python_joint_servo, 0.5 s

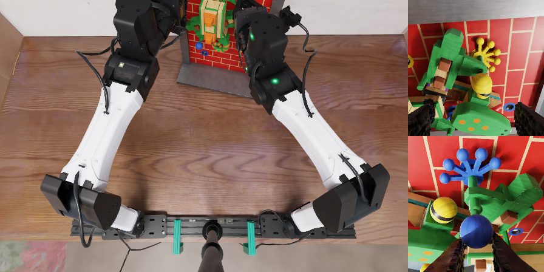R joints 27 94 87 4 18 86, 497 -70 414, 99 13 -5, -4 -10 -99, 21. L joints -19 94 97 -2 6 -87, 496 71 471, 92 -39 2, -4 -6 100, 61. Camera 0 21 873, 34 1 -94, 0 -100 -1
right.servo_j([0.464, 1.638, 1.523, 0.077, 0.309, 1.499])
right.gripper.move(0.021)
left.servo_j([-0.339, 1.642, 1.694, -0.038, 0.098, -1.526])
left.gripper.move(0.061)

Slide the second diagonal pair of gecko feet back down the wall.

right.servo_j([0.451, 1.647, 1.535, 0.080, 0.317, 1.500])
right.gripper.move(0.013)
left.servo_j([-0.346, 1.699, 1.782, -0.137, 0.109, -1.549])
left.gripper.move(0.062)
